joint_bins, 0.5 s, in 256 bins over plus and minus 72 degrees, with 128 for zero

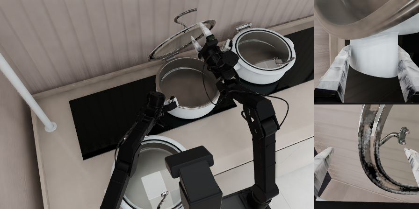R joints 8 114 -94 -44 1 89, 573 -251 413, 94 15 30, 30 5 -95, 101. L joints -41 151 -137 15 13 62, 532 -69 83, 73 -37 -57, -65 -12 -75, 56. Camera -111 148 1120, 51 -17 -84, -32 -95 0

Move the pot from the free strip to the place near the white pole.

128 128 126 130 128 128 255 128 128 128 128 128 128 32
